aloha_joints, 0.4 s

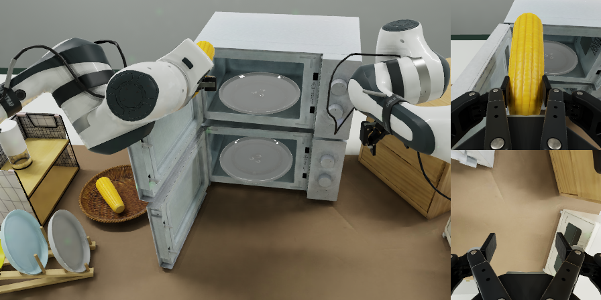R joints 6 4 3 -92 -9 98 1, 589 -316 316, 9 -15 -98, 18 -97 17, 82. L joints -63 -34 18 -118 61 131 -60, 504 158 550, 91 -5 -42, -4 -100 2, 41. Camera -266 -16 967, 78 11 -61, 11 -99 -4
[-1.099, -0.590, 0.316, -2.058, 1.063, 2.279, -1.048, 0.47, 0.106, 0.064, 0.054, -1.603, -0.164, 1.717, 0.014, 0.94]

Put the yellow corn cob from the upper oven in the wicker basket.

[-0.999, -0.659, 0.180, -2.077, 1.153, 2.118, -1.160, 0.02, 0.162, -0.034, 0.108, -1.798, -0.331, 1.886, 0.075, 0.94]
